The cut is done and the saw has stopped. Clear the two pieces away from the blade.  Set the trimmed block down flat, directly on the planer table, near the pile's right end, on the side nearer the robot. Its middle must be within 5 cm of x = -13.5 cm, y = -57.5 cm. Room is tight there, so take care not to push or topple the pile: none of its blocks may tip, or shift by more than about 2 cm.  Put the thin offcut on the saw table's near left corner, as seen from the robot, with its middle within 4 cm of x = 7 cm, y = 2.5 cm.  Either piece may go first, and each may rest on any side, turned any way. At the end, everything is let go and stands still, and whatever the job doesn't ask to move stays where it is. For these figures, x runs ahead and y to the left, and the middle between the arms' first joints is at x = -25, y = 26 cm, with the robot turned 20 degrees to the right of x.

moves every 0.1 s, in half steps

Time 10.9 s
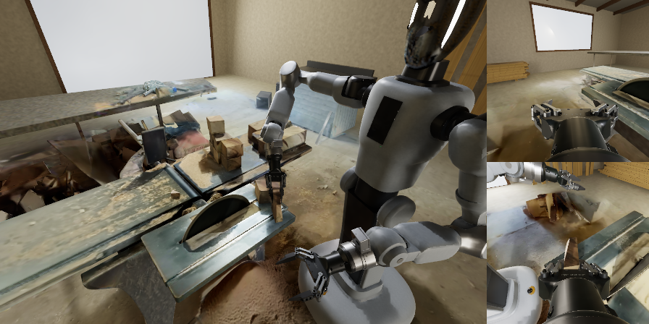C532 R535664432503571430400497493033e562563556 L523650340405524482482502598102e682646375

R502514498
R502514498e486492486
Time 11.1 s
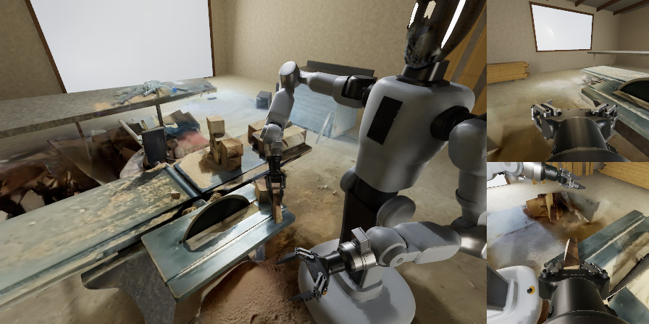C532 R535665432503571430400497493033e561563556 L523650340405524482482502598102e682646375

R502514500e484490487
R500510500
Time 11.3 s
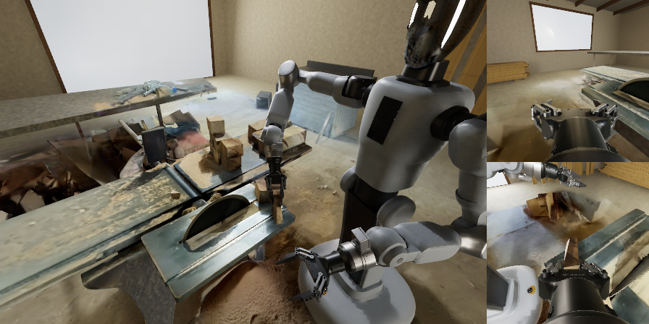C532 R535667432503572430400497493033e560562555 L523650340405524482482502598102e682646375

R500504498
hold
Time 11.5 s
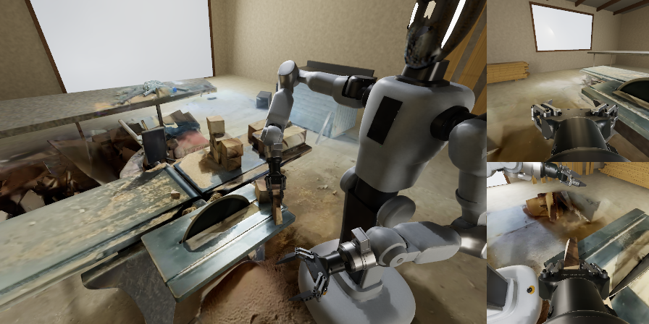C532 R535667432503572430400497493033e559562554 L523650340405524482482502598102e682646375

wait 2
R502500498500498498526
R500500498500498498526
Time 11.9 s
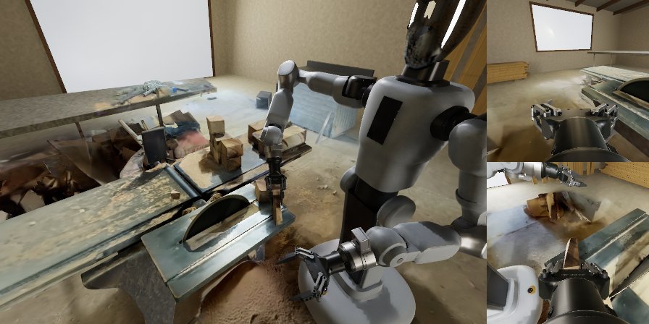C532 R535667432503572430400497493035e559562554 L523650340405524482482502598102e682646375

R498500500500500500522
R500500500500500500507
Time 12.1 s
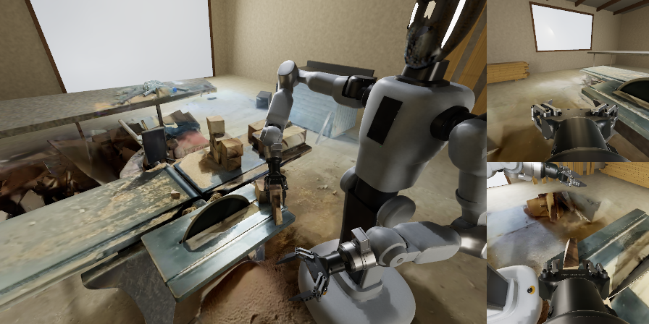C532 R535667432503572430400497493057e559562554 L523650340405524482482502598102e682646375

hold
hold
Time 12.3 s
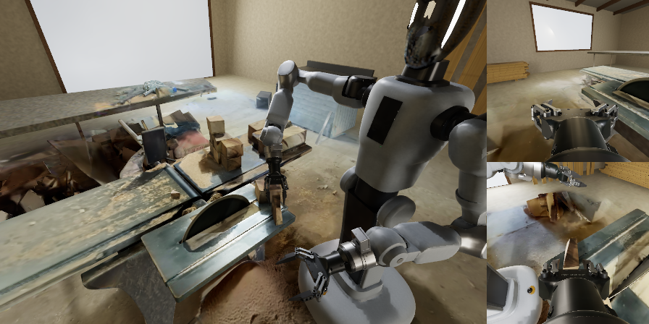C532 R535667432503572430400497493057e559562554 L523650340405524482482502598102e682646375

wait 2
R500480506
R500460512
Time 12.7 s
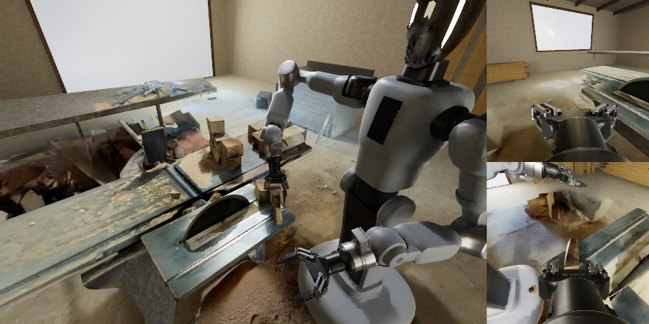C532 R536665433504572431400498492057e560562555 L523650340405524482482502598102e682646375

R496450510
R496452508
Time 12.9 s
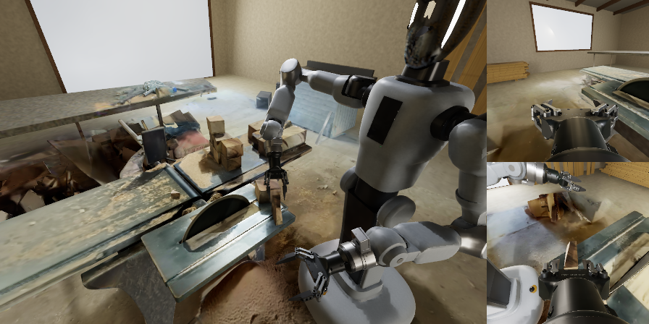C532 R535660435504572431400498492057e563560557 L523650340405524482482502598102e682646375

R498462508504486508500
R498470506508472514500
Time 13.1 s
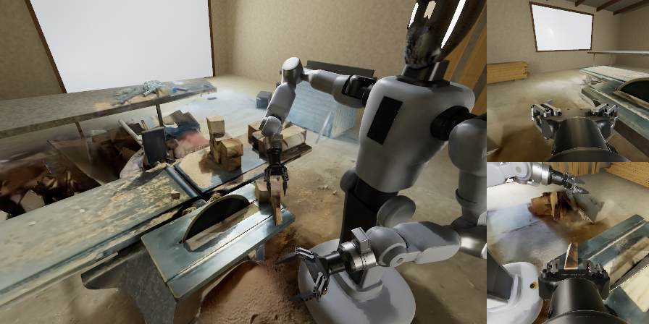C532 R536658436506573432401496488057e564559558 L523650340405524482482502598102e682646375

R494472504511468516500
R492472506511470516500
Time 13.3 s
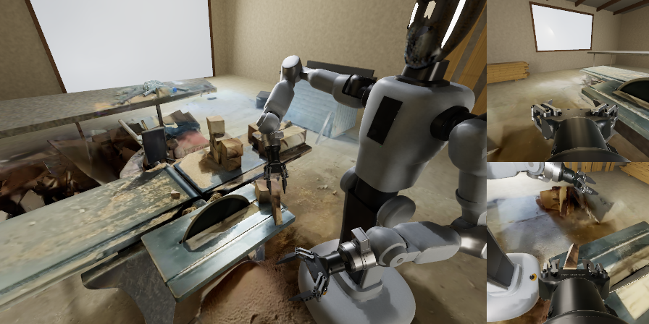C532 R536655437510577437404491473057e562557556 L523650340405524482482502598102e682646375

R492472506510470514540
R492474508510468514540
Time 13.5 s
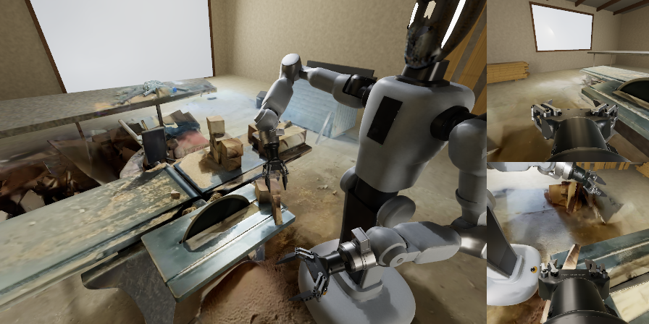C532 R536653438513579440407489465069e561555555 L523650340405524482482502598102e682646375

R490476510511468516533
R490476512513468516515
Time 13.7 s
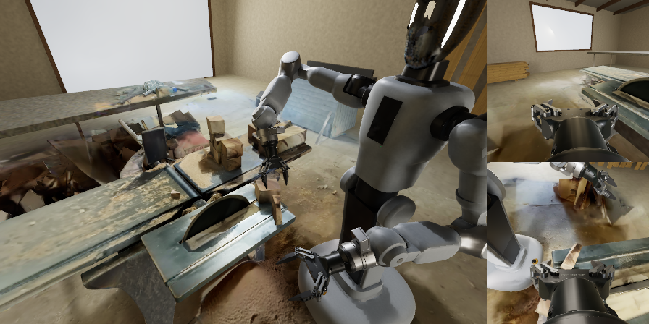C532 R535650439517583447414485450099e559552553 L523650340405524482482502598102e682646375

R490478512513468516505
R488478512511468516500
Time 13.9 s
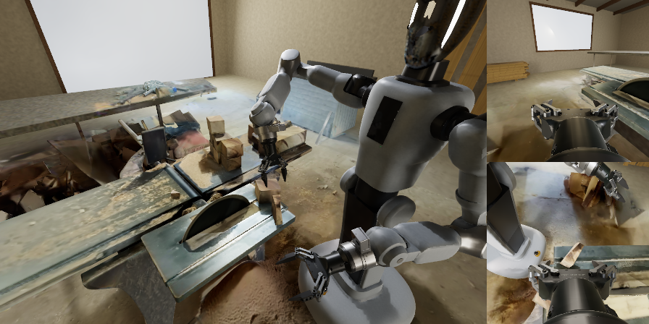C532 R535648441518586453422483440101e557549551 L523650340405524482482502598102e682646375

R489482516510468514500
R489484516510470514500
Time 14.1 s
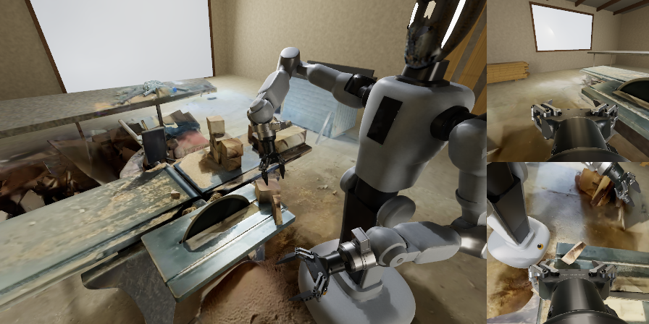C532 R534647443519589459430483430101e556547549 L523650340405524482482502598102e682646375

R489488518511470516500
R489490520511468516500
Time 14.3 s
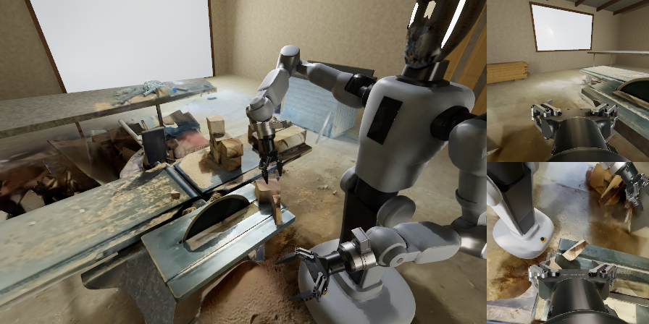C532 R533646445518592464440482422101e555545547 L523650340405524482482502598102e682646375

R491494522512468514500
R491498524512468514500
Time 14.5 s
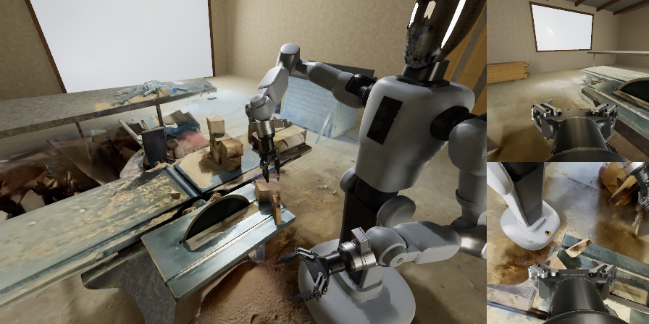C532 R532646448518594471451483415101e554543545 L523650340405524482482502598102e682646375

R491502522510468514500
R491502524510468514500
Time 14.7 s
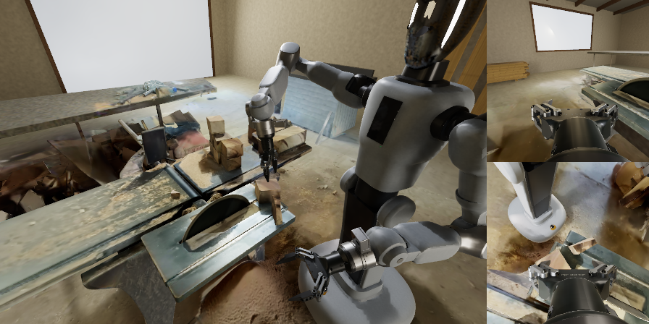C532 R531646450516596476462484409101e553541544 L523650340405524482482502598102e682646375

R493504524512468514500
R495504522512468514500
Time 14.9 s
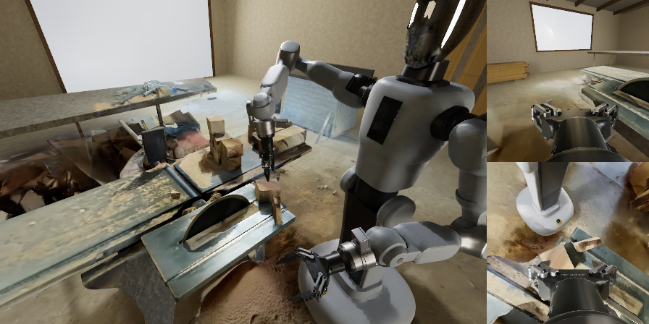C532 R530646453513598483474486404101e553540542 L523650340405524482482502598102e682646375

R497506522512468514500e494498492
R497506522510468514500e496500494
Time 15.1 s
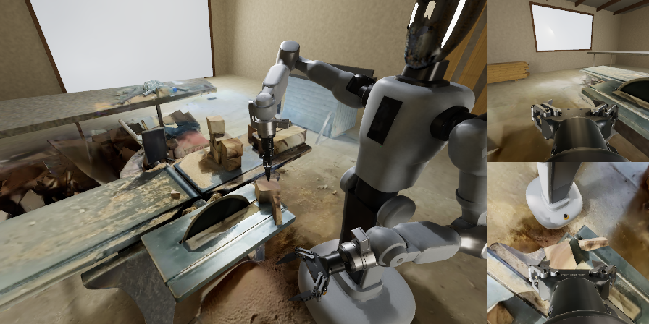C532 R529647456510599488486490401101e552540541 L523650340405524482482502598102e682646375

R501508518508470512500
R501508516508476510500
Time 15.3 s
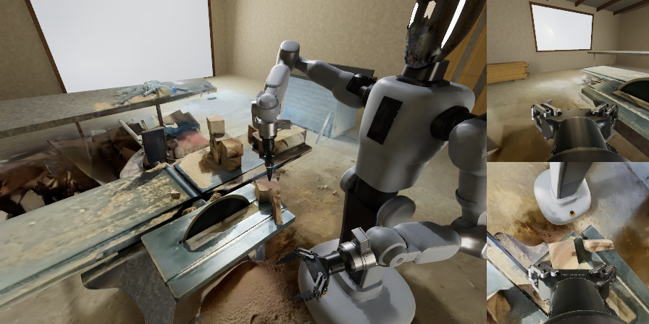C532 R528648458506599492497492400101e552539541 L523650340405524482482502598102e682646375

R500504512508480508500
R502502506504488504500
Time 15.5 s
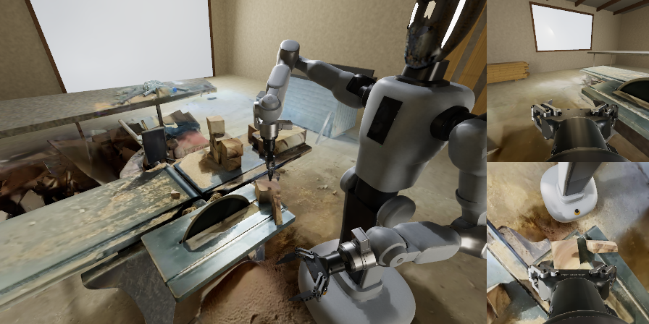C532 R528648459505600495503495400101e552539540 L523650340405524482482502598102e682646375

R500502506504490504500
R498504510506486506500
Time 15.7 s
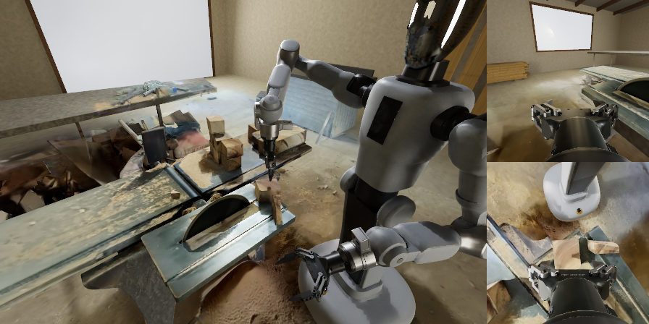C532 R528649460503600497507497400101e551539540 L523650340405524482482502598102e682646375

R500504510506484506500
R500504510506484506500
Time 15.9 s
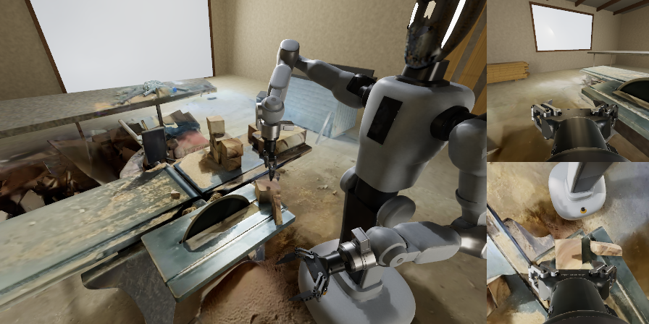C532 R528649460501600498511498401101e551538539 L523650340405524482482502598102e682646375

R500502508504490504500
hold
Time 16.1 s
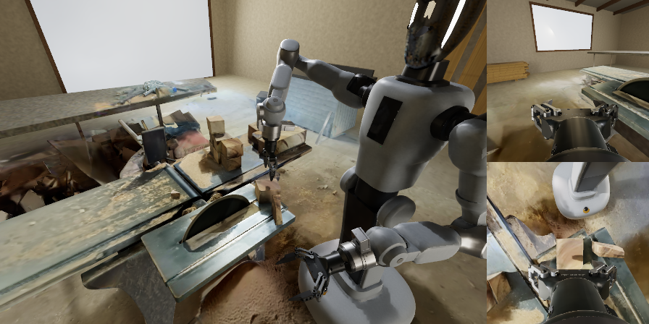C532 R528649461500600500515500401101e551538539 L523650340405524482482502598102e682646375

hold
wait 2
R502520502498500502500
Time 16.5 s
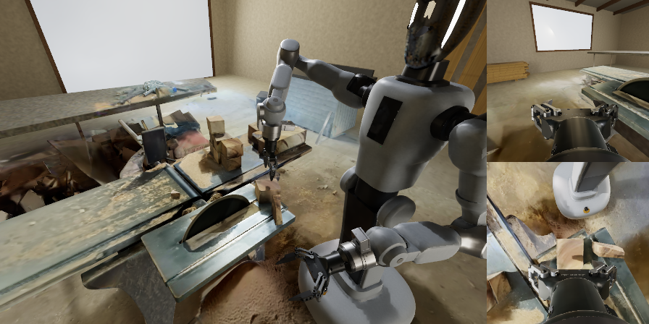C532 R527650461499600500515500401101e551539539 L523650340405524482482502598102e682646375

R504540502496500504500
R510554504496500502500
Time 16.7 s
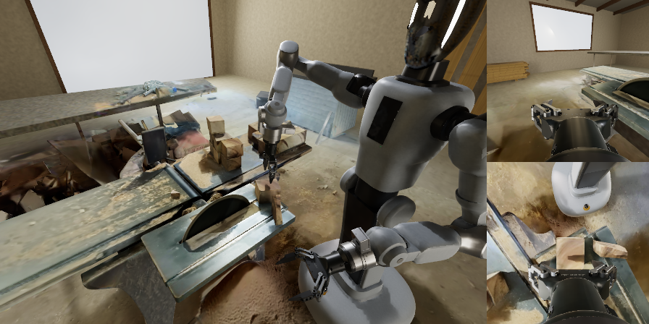C532 R527654461497600498516499401101e551540540 L523650340405524482482502598102e682646375

R508556502496500502500
R506552500
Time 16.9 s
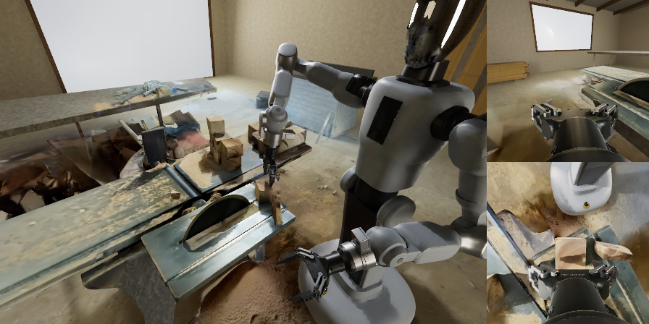C532 R527660461496600497516498401101e550543540 L523650340405524482482502598102e682646375

R506544500
R502534500
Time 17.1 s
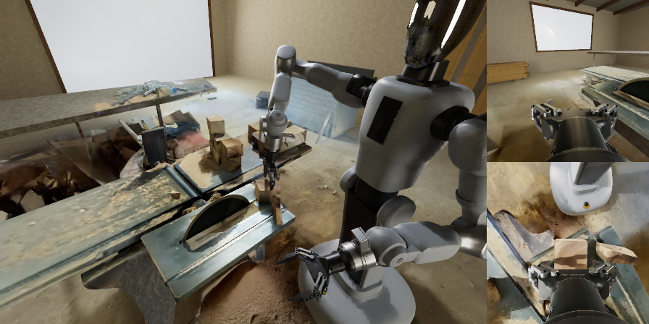C532 R528663461496600497516498401101e549544539 L523650340405524482482502598102e682646375

R502520500
R500518498
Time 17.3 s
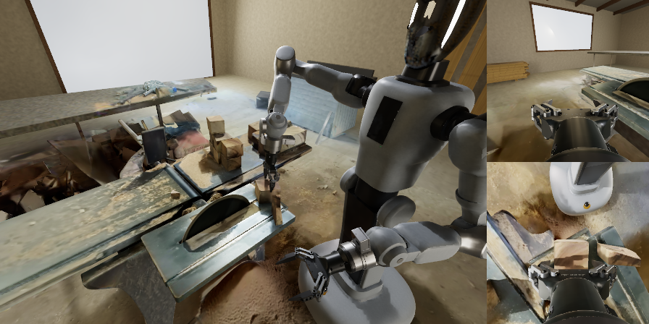C532 R528665461496600497516498401101e548545539 L523650340405524482482502598102e682646375

R498518498
R500518500
